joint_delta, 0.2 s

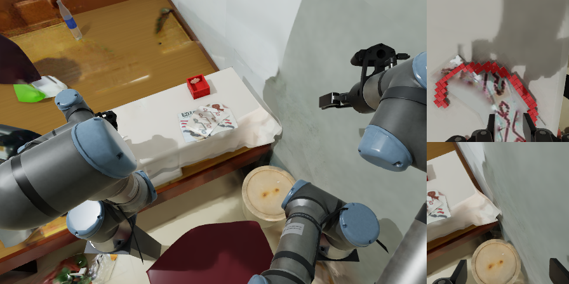R joints 59 -145 115 -84 -74 -28, 265 -317 428, 48 3 -87, 1 -100 -3, 87. L joints -52 -77 -144 -49 90 99, 318 477 69, 0 0 -100, -88 -48 0, 33. Camera -169 0 963, 51 3 -86, 3 -100 -2

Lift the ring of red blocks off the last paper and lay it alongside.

L585552444505500629501
